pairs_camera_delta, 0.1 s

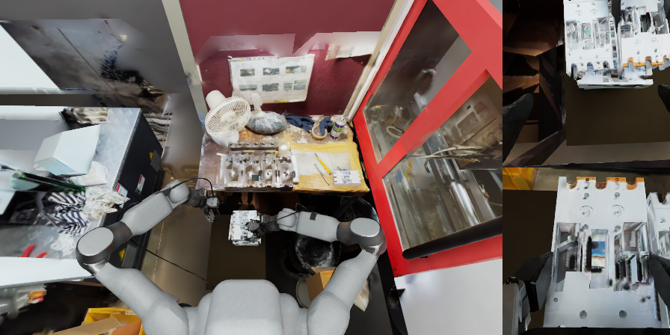R -34 350 1293, -65 37 66, 0 -87 48, 74. L -153 226 1244, 52 41 74, 0 87 -49, 99. Camera 1229, -2 -49 -87

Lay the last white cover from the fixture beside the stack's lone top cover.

R: position x=+1 y=+4 z=+2 rotation rx=-0.3 ry=+0.2 rz=-0.1 grip=+13 | L: position x=+0 y=+0 z=+0 rotation rx=+0.0 ry=+0.0 rz=-0.1 grip=+1
